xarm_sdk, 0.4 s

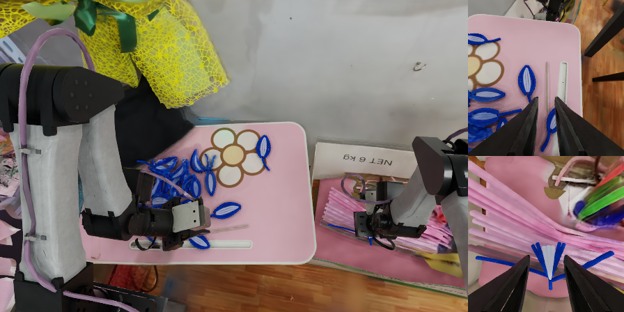R 330 -251 96, 23 4 -97, 17 -98 0, 49. L 195 168 339, 22 -67 -71, -95 -32 1, 23. Camera 61 -2 1030, 41 17 -89, 19 -98 -10
right.set_servo_cartesian([329.7, -250.8, 96.0, 179.8, -13.3, 10.0])
right.set_gripper_position(465)
left.set_servo_cartesian([195.3, 168.0, 338.9, 179.3, -44.5, -70.8])
left.set_gripper_position(218)

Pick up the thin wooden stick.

right.set_servo_cartesian([336.0, -250.2, 100.7, 179.6, -14.2, 10.0])
right.set_gripper_position(475)
left.set_servo_cartesian([195.3, 167.7, 339.1, 179.2, -44.6, -70.8])
left.set_gripper_position(216)
